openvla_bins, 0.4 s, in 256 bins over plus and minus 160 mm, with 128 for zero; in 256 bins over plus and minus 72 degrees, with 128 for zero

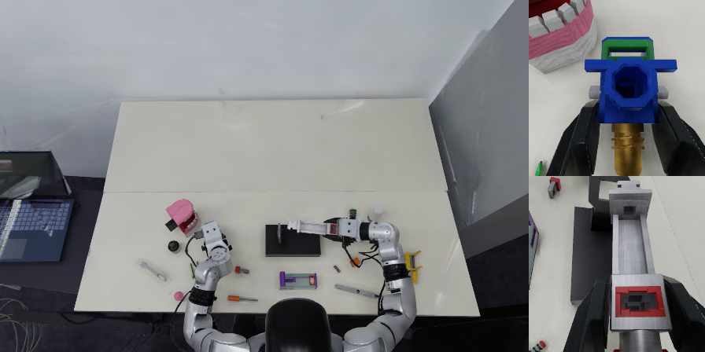R 184 156 1068, -83 4 56, 11 -97 22, 34. L -155 194 1141, -22 -27 94, 94 -31 13, 36. Camera 1138, -1 -45 -89

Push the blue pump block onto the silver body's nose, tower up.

114 131 131 112 128 118 0 128 128 128 128 128 128 0
